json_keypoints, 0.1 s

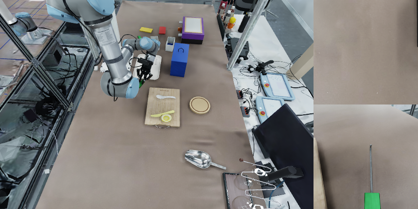R 246 -282 65, -31 -64 -70, -90 43 0, 26. L 476 835 242, 7 4 -100, -3 -100 -4, 87. Camera 419 -1121 994, -3 57 -82, 100 7 1
{"right": {"points": [283.0, -204.9, 148.9, 267.1, -291.9, 64.5, 225.5, -272.2, 64.6]}, "left": {"points": [467.8, 830.1, 361.5, 474.8, 781.1, 239.7, 477.9, 888.3, 244.0]}}

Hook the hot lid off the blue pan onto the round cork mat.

{"right": {"points": [284.6, -204.2, 156.6, 257.4, -285.2, 71.8, 239.2, -276.6, 71.8]}}
